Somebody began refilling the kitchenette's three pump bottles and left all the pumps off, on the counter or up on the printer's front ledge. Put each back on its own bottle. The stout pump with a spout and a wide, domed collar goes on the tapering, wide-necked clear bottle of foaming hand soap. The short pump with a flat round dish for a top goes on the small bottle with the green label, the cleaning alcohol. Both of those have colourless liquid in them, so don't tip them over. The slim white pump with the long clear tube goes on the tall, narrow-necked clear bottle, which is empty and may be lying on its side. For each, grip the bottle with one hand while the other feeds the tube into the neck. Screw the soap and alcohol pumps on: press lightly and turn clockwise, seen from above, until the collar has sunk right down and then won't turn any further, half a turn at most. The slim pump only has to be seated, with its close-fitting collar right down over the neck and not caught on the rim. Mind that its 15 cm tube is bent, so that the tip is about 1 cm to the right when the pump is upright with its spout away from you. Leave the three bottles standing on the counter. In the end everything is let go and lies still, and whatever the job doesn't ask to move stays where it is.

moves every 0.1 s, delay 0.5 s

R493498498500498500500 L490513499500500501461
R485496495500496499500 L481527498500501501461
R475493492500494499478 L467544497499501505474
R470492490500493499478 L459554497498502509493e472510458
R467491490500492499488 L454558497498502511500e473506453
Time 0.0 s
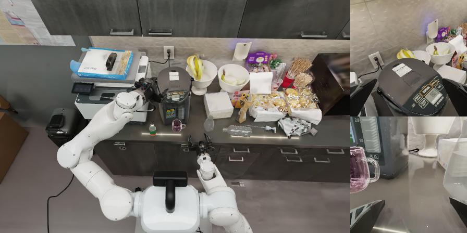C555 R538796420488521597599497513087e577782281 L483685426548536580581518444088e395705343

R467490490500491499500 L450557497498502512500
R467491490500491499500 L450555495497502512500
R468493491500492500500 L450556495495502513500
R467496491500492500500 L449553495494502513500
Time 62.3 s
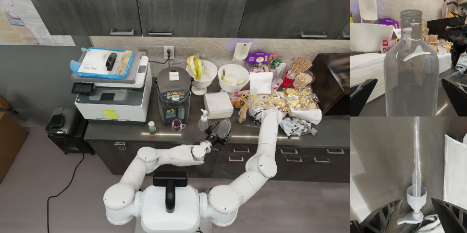C555 R657796431533590530513465593038e602733339 L581780425569500572572500431086e465752356

R500501500500500500487 L500500500500500500476
R500501500500500500487 L500500500500500500476
L500500500500500500476
R498492499
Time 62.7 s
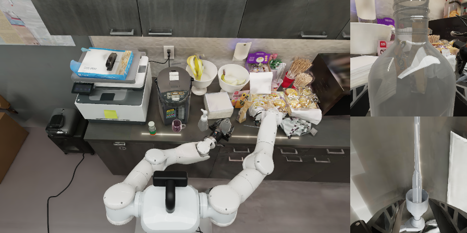C555 R658799432533590529513465593029e600733342 L587779430568500573573500432068e475751353

R497484498
R498487499
R497489499
R497488498
R498487499
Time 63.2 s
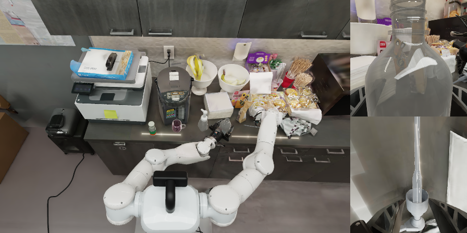C555 R658798432533590529513465593029e600733341 L587779430568500573573500432063e475751353

R498489500
R498490500
R498491499
R498491499
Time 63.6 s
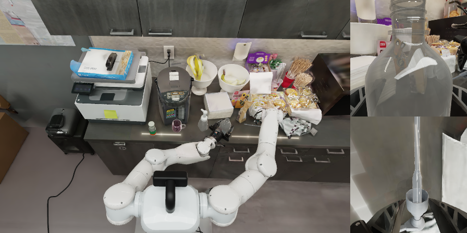C555 R657793431533590529513465593029e602732339 L587779430568500573573500432063e475751353

R499492499
R499493500
R500495500
R500497501
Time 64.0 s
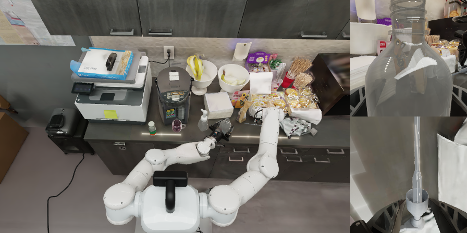C555 R656790431533590529513465593029e603732338 L587779430568500573573500432063e475751353

hold
hold
hold
hold
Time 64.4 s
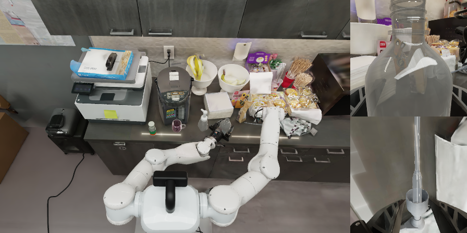C555 R656787430533590529513465593029e604731337 L587779430568500573573500432063e475751353

R498493500502497498490
R497488500505494496490
R493480501510488494490
R487474503512483492490
R482470502514481490490
R477470503515480490490
R476471501515480490490
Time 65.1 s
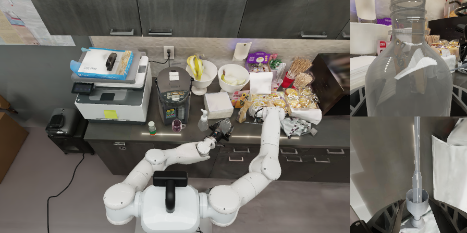C555 R656786431534589531511464593029e605731336 L587779430568500573573500432063e475751353

R475472501515480490490
R474473500515480490490
R474473499514481490490
R474475498514481491490
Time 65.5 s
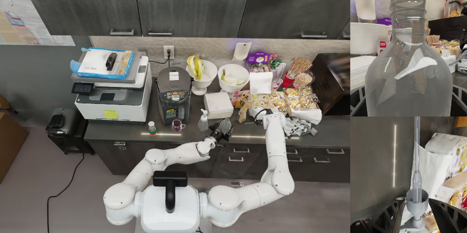C555 R651773432534576556485446583029e615729317 L587779430568500573573500432063e475751353

R473474499515481491490
R474475497515482490490
R473474497515482490490
R472474495516482491490
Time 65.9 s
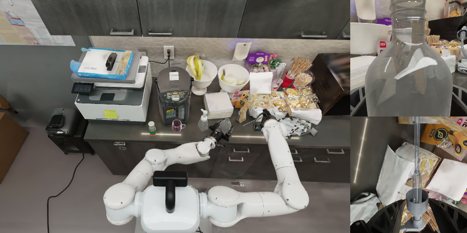C555 R643761434526557578458434563029e620722302 L587779430568500573573500432063e475751353

R472473495516482491490
R472474494516483490490
R473472494517484491490
R470474493517484491490
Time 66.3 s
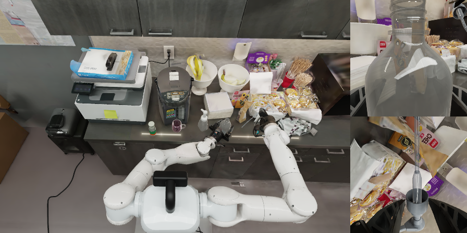C555 R631746434507531595433431528029e620712292 L587779430568500573573500432063e475751353

R468475493517484490490
R464477493517484490490
R463476494518484490490
R459478494519484490490
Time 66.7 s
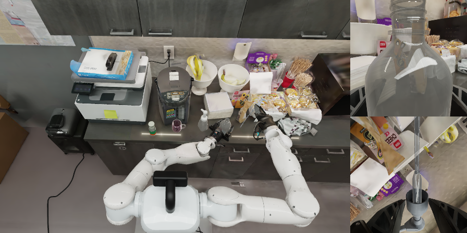C555 R619733433484507598421439492029e620710290 L587779430568500573573500432063e475751353

R458479494519485490490
R456483493518485489490
R455483493518485489490
R467491495514489492490
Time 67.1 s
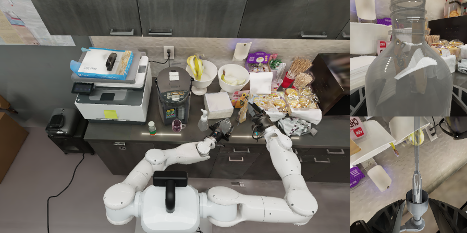C555 R604723430460488591419458459029e620713293 L587779430568500573573500432063e475751353

R478498497511492494490
R491501499505497497490
R498499500
hold
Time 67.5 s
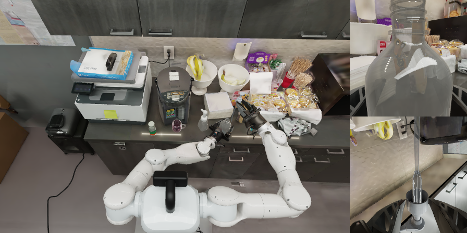C555 R585716427438475574427485433029e620720299 L587779430568500573573500432063e475751353

hold
hold
hold
hold
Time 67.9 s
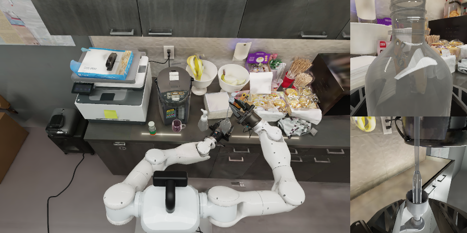C555 R577715426429471564433499426029e619725305 L587779430568500573573500432063e475751353

hold
R502504500
R504507500
R505516499
R503523499
R504532497500499500490
R505536494502499501490
R505528496
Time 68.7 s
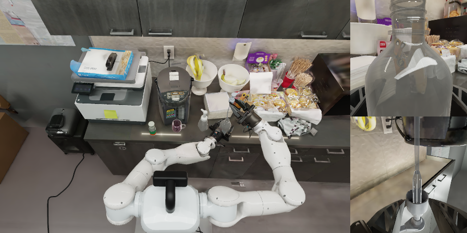C555 R578715426429471565433499426029e619725305 L587779430568500573573500432063e475751353

R504529497501500502490
R504531496503501503490
R502530497
R502526498501500501490
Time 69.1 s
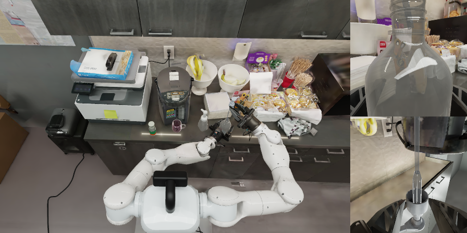C555 R579724424429469563433501425029e619728306 L587779430568500573573500432063e475751353

R503525499503500501490
R502528500502500501490
R502517500
R501513500501500501490
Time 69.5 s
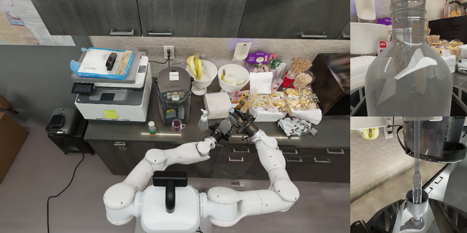C555 R580735423430465563433501426029e617733307 L587779430568500573573500432063e475751353

R500513500
R499514501
R501511501501500501490
R500510500
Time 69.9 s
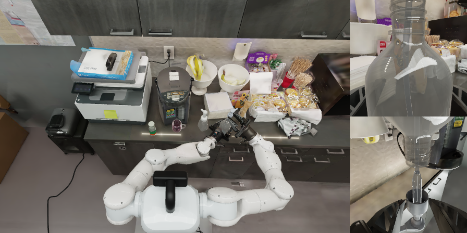C555 R581743422431462561433503426029e615738310 L587779430568500573573500432063e475751353

R500510500
R501508500
R500508500501500501490
R500507501
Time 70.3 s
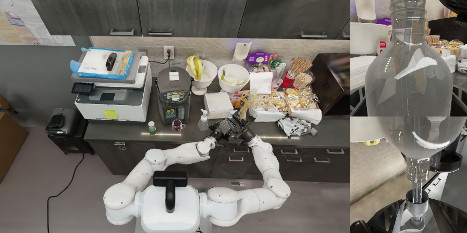C555 R581748422431461561433503426029e614741312 L587779430568500573573500432063e475751353

R500504501
hold
hold
hold
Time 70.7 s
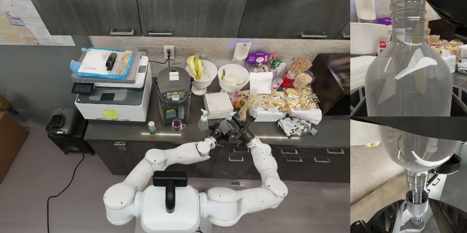C555 R581751422431459560433503426029e612744313 L587779430568500573573500432063e475751353

R500503500
R499506500
R499508500
R499510500
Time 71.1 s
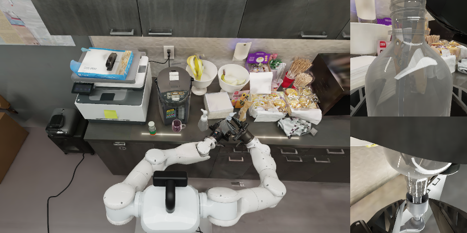C555 R581753422432459560433503426029e611745314 L587779430568500573573500432063e475751353

R499507501
R498506503
R498506503498500498490
R498506503497500498490
R498505503495500497490
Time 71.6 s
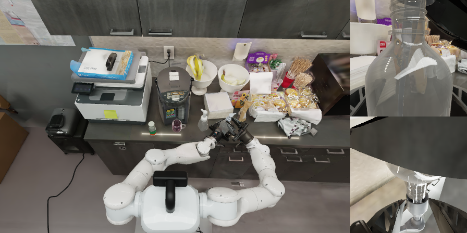C555 R581754422432459560433503426029e611746315 L587779430568500573573500432063e475751353

R497501504496500497490
R498499503495500496490
R499500502493500496490
R501502499494500497490 L502500498
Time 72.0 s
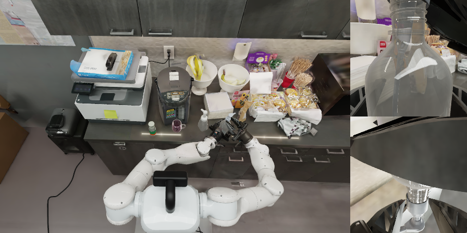C555 R580755423432458560433504426029e610747316 L587779430568500573573500432063e475751353

R501504498497500498490 L502500498
R500506498
R500507499
R500506499
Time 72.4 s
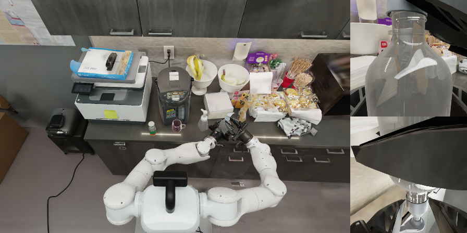C555 R580757424430466562433502426029e612744314 L586779431568500574574500432063e475751353

R500504499
R500502499
hold
hold
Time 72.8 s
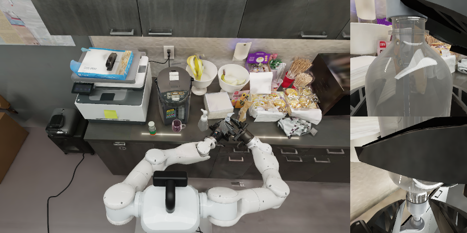C555 R580758424429472564433500426029e613741312 L587779430568500573573500432063e475751353

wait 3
R499501500500500500524 L500500500500500500524
R499501500500500500524 L500500500500500500524
R499501500500500500517 L500500501500500500519
L500500500
L499501500
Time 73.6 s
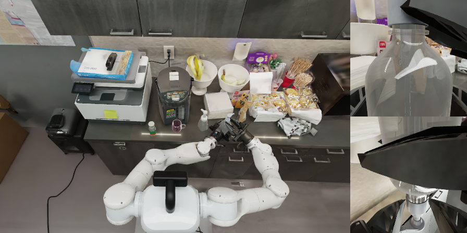C555 R580759424429472564433500426029e613742313 L587779430568500573573500432063e475751353

L499501500
L499500501
R505499496 L494500495
R510498492 L489500489
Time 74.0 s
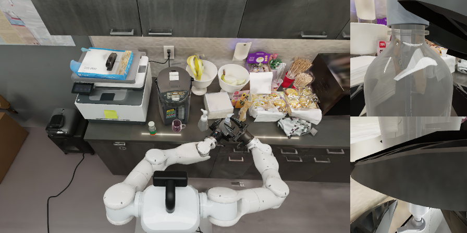C555 R580759423429472564433500426051e613742313 L587779430568500573573500432085e475751353

R516496487 L481500482
R519495484 L476500478
R520495483 L474500476
R520495482 L474500476
R523494481 L473498475
R525494480 L472497474
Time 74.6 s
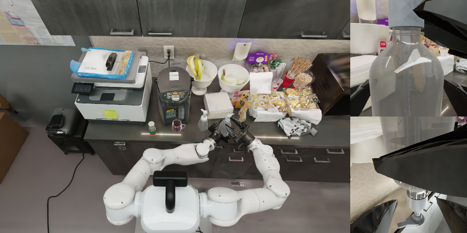C555 R582759422429472564433499426051e614741312 L585779428568500573573499432085e472751354

R521495484 L476497480
R516497487 L481498486
R508498493 L490499494
R504499498 L496500499
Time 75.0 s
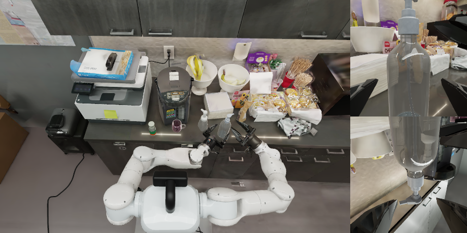C555 R590757414429471564433499425051e616737307 L575778417568500573573499432085e457752357

R501498500
R501498500
R501498500
R501498500
